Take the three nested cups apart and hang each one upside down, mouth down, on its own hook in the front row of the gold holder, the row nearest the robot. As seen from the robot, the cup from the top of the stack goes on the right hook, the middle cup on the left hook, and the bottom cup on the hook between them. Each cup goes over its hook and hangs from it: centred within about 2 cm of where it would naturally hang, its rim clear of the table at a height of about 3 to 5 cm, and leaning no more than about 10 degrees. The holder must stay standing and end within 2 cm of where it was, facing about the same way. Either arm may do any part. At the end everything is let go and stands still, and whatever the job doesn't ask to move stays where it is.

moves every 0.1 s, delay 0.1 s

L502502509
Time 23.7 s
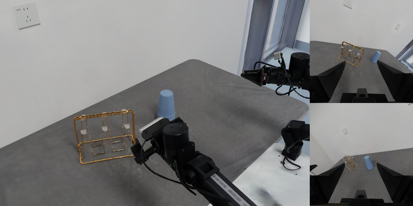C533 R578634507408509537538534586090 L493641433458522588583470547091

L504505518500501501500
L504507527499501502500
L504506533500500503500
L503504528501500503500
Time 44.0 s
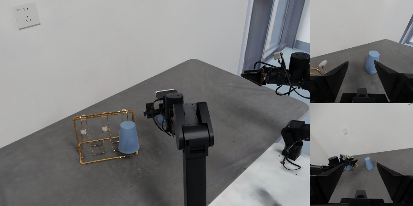C533 R578634507408509537538534586090 L502669512471524593596502530074

L517510523499502500500
L510508514
L507507511
L507506512
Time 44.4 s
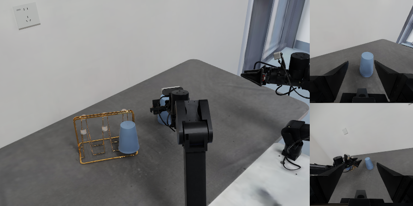C533 R578634507408509537538534586090 L508671521474524594597502526074

L507507512498501500500
L507508509
L506507508
L504507505
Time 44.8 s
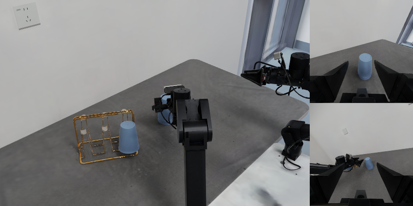C533 R578634507408509537538534586090 L510671525474524594597502526074

L504506504
L503506505
L504506507
L505507507
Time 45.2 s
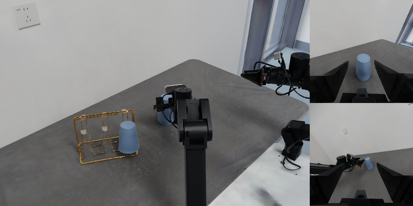C533 R578634507408509537538534586090 L512672527475524594597502525074

L503506504
L501506502
L499505501
L499505500
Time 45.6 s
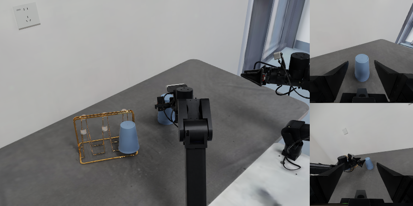C533 R578634507408509537538534586090 L513672528475524594597502525074

L499505500
L499505500
L499505500
L499505500
L499505500
L500503500
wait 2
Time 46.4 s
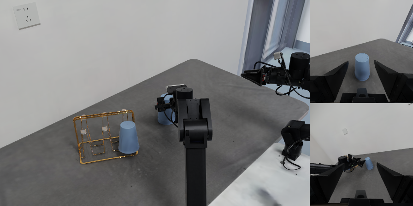C533 R578634507408509537538534586090 L513673528475525594597502525074

hold
L499506507500500500517
L498511514500500500517
L496516521500500500510
L496515522
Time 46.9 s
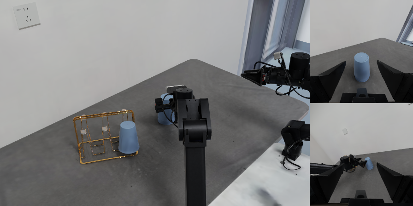C533 R578634507408509537538534586090 L513676531475526593597502525090

L496512519
L498510516
L499508513
L499508511
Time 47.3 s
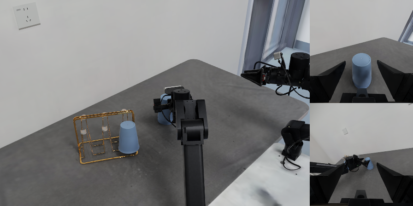C533 R578634507408509537538534586090 L511681538474525593596502527090

L499507509
L499505508
L500505507
L500505506
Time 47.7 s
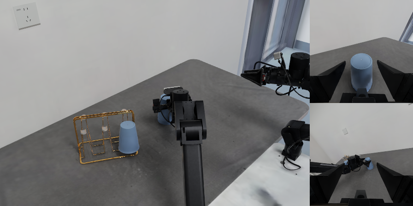C533 R578634507408509537538534586090 L511683541474525593596502527090

L500506506
L500506506
L500504504
L501502502
